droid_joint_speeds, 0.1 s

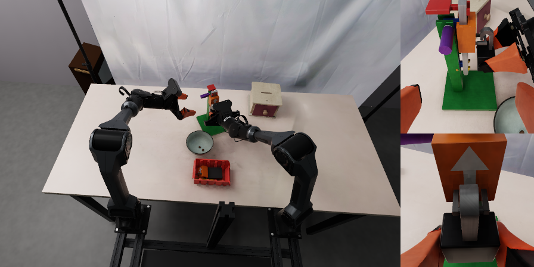R joints 36 112 -62 38 -16 -32, 443 -24 140, 78 34 -52, 39 -92 -1, 44. L joints -5 106 -73 -71 56 105, 425 100 215, 34 -79 -50, -92 -40 1, 90. Camera -193 48 943, 54 0 -84, 2 -100 2

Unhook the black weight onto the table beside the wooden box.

[0.00, 0.00, 0.03, -0.06, -0.03, 0.06, 1.00, 0.00, 0.00, 0.00, 0.00, 0.00, 0.00, 0.10]
